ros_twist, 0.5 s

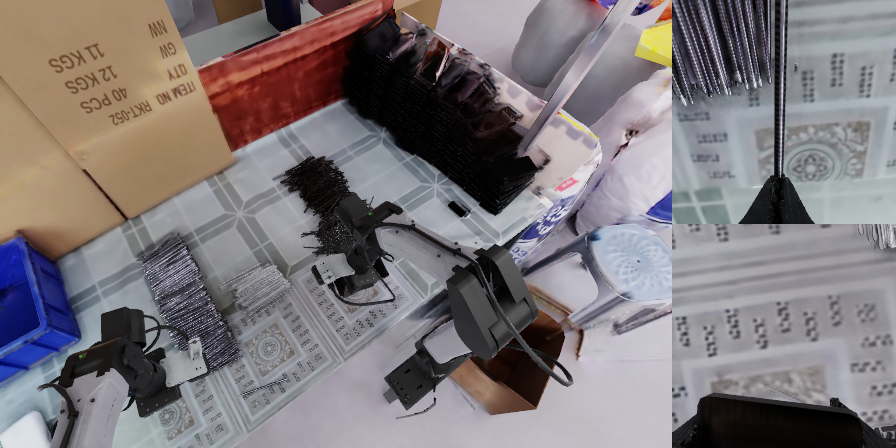R 252 -205 73, 5 40 -91, 99 -15 -1, 53. L 270 206 80, -1 1 -100, -99 11 1, 3. Camera 9 -16 861, 42 -30 -86, -57 -82 0

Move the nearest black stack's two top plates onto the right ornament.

right_twist: {linear: {x: 0.000, y: 0.002, z: 0.000}, angular: {x: 0.00, y: -0.01, z: -0.01}}
right_gripper: {position: 0.013}
left_twist: {linear: {x: 0.000, y: 0.000, z: 0.000}, angular: {x: 0.00, y: 0.00, z: 0.00}}
left_gripper: {position: 0.000}
